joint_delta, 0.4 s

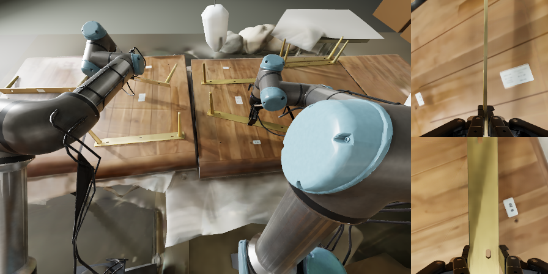R joints 79 -71 103 -122 -90 -81, 587 -307 215, -1 0 -100, -94 35 1, 41. L joints 80 -38 53 -126 -94 -80, 908 283 242, 34 -13 -93, -88 32 -36, 6. Camera 79 -8 878, 54 -9 -84, -10 -99 4

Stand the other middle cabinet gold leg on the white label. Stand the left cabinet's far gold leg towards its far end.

R494485542472500440490 L491520534364519436494
